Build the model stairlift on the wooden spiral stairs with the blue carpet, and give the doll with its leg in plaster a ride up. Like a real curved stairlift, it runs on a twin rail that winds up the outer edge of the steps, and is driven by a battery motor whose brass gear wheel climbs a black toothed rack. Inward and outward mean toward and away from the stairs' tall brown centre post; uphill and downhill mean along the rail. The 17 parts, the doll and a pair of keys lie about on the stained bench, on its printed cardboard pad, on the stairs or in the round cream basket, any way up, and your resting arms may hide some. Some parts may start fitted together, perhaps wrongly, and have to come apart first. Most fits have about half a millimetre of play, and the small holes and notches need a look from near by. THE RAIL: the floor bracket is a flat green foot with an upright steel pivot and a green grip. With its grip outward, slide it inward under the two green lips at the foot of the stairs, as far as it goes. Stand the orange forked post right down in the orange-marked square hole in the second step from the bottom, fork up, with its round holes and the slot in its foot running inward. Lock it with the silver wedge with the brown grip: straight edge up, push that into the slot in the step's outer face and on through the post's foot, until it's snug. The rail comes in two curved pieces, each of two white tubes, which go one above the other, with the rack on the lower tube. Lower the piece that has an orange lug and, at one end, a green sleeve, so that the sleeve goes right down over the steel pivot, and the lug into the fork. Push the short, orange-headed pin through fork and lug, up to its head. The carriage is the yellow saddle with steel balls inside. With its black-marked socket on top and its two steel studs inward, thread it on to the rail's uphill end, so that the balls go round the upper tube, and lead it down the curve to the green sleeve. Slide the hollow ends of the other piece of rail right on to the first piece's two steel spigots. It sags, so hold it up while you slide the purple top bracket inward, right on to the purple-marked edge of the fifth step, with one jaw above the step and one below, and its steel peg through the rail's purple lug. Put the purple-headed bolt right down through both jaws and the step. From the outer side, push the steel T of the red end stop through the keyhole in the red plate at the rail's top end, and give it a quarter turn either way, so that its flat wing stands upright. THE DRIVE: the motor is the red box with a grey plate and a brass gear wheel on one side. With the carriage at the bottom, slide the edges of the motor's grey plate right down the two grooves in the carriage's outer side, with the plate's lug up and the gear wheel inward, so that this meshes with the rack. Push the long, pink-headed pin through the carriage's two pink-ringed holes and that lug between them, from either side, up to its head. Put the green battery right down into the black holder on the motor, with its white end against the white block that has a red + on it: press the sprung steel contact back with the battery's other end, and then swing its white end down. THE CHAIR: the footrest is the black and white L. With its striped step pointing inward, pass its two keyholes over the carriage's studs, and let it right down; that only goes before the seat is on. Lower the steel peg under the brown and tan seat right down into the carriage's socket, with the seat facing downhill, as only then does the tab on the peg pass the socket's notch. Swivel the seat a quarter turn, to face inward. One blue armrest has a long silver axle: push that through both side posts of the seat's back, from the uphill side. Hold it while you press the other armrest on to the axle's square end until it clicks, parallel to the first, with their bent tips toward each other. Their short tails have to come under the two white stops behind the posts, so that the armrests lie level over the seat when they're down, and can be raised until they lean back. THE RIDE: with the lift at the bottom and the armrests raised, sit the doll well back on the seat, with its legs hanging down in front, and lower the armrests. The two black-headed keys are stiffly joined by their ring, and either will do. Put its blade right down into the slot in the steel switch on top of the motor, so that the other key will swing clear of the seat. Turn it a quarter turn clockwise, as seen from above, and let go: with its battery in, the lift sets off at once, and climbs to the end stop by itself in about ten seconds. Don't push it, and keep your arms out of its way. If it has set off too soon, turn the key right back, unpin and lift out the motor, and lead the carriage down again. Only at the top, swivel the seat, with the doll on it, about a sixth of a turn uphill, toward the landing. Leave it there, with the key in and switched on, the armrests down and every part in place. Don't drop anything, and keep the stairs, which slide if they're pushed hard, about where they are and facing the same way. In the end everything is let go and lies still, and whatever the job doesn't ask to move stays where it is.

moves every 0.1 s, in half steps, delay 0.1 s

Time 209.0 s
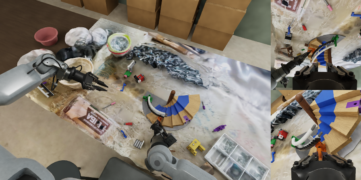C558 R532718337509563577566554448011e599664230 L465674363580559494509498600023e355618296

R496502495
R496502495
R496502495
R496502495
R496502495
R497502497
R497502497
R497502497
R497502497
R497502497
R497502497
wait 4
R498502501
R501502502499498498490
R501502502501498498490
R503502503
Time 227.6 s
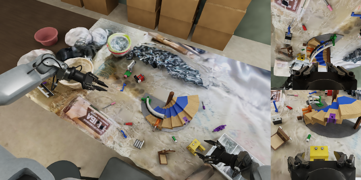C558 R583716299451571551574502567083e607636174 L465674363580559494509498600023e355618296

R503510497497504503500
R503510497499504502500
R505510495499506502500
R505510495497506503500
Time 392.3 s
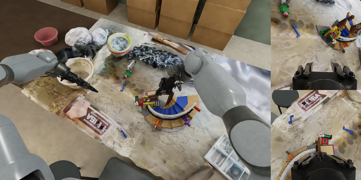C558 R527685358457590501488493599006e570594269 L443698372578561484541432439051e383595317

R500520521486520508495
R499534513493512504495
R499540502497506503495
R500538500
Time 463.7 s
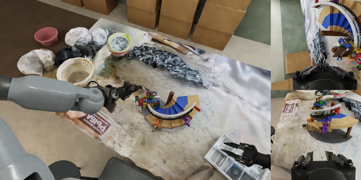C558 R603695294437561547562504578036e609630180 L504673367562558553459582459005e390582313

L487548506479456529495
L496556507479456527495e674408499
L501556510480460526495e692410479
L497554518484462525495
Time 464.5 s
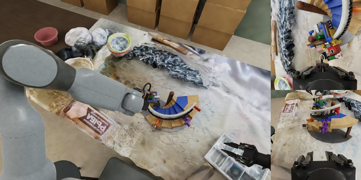C558 R603695294437562547562504578036e609630180 L501693367515582555467556424005e438567312

L495522505
L498510501e515500496
Le512496492
hold
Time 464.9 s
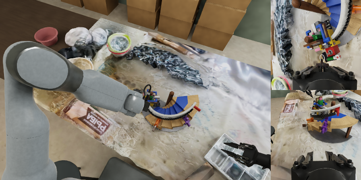C558 R603695294437562547562504578036e609630180 L501697367515583554467556424005e443567312

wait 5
L500502500
L500502500499498498496
L501502502499496496495e514494490
L501504502498496494495e516492489
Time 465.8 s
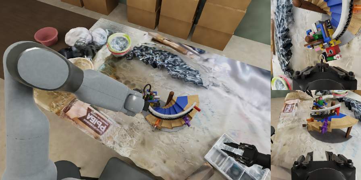C558 R603695294437562547562504578036e609630180 L501697367515583554469556423005e443567311

L499502504
L497506503
L500510500
L499514498
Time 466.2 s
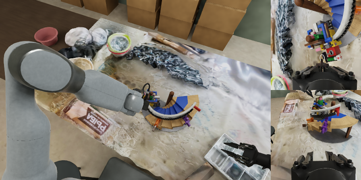C558 R603695294437562547562504578036e609630180 L501698368516582554471556423005e445566310

L499510498
L499510498
L500512500
L500510500
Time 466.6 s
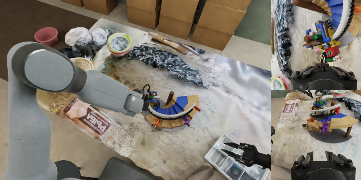C558 R603695294437562547562504578036e609630180 L501699368516582554471556423005e446567311

L499504498
hold
hold
L500506500
L500510500
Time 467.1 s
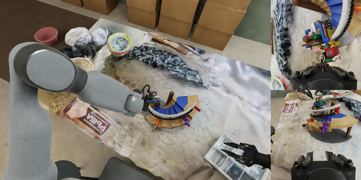C558 R603695294437562547562504578036e609630180 L501700368516582554471556423005e446568312

L499512498498498501496
L500512500
L502512499
L502512499
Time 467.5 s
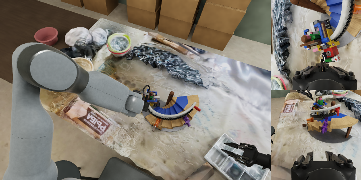C558 R603695294437562547562504578036e609630180 L501702368515583554471556422005e447569312

L500508500
L500508500499498498496
L500510500
L500512500
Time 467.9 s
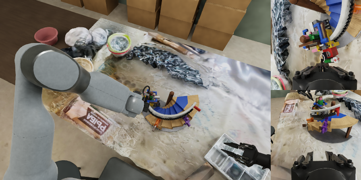C558 R603695294437562547562504578036e609630180 L501703368515583554472556422005e447570313

L502506499
hold
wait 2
L500500500500512500496
L500500500499524498496
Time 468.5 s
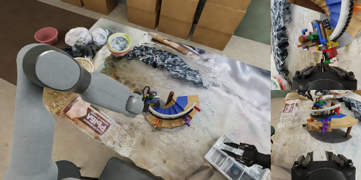C558 R603695294437562547562504578036e609630180 L502704368517583554470556423005e446570314

L496500501499542498496
L495500504502558499496
L495502505502566499496e423502514
L495502505501568502496e418512519
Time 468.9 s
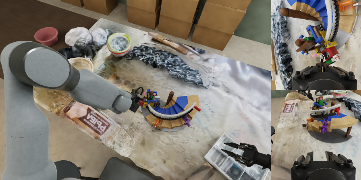C558 R603695294437562547562504578036e609630180 L502704370537582544442558442005e438569314

L498502507500566500496
L501500510502568499496
L501500512502568499496
L504502513502568499496e465532524
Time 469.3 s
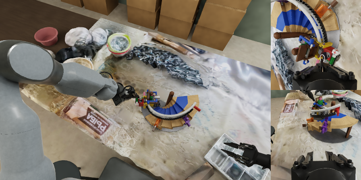C558 R603695294437562547562504578036e609630180 L504704372552582524423558473005e429571317

L506502513502568501496e469542532
L506502515502566499496
L510502514502566499496
L510502514504566499496
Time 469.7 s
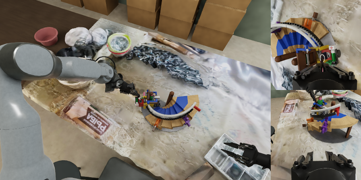C558 R603695294437562547562504578036e609630180 L506704373557582493421557521005e425580323

L512502513504560499496
L512502513502552499496
L510502512502536499496
L509502510504522499496
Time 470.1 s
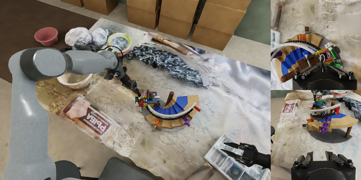C558 R603695294437562547562504578036e609630180 L508703373551582474433557547005e428588328

L506502507504510499496e530504502
L505502505e527498499
L501504504
hold
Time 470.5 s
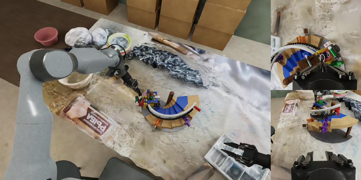C558 R603695294437562547562504578036e609630180 L509703374550582471437557552005e432590329

hold
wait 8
L501504502501502502540
L501504502501502502540
L500502500500500500540
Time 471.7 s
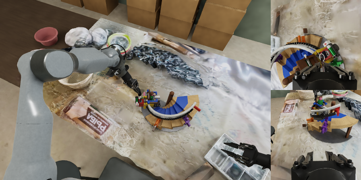C558 R603695294437562547562504578036e609630180 L509704374549582471437556553031e432590329

L500500500500500500520
L499502498500500500508
hold
hold
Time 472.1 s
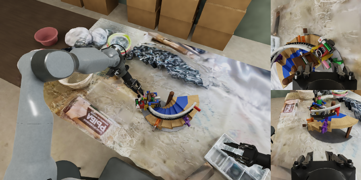C558 R603695294437562547562504578036e609630180 L509704374550582471437557553051e433590329

hold
hold
hold
hold
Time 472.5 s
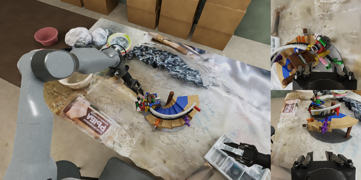C558 R603695294437562547562504578036e609630180 L509704374549582471437557553051e433590329

L491486505
L484474509
L471456516
L462448521e507466481
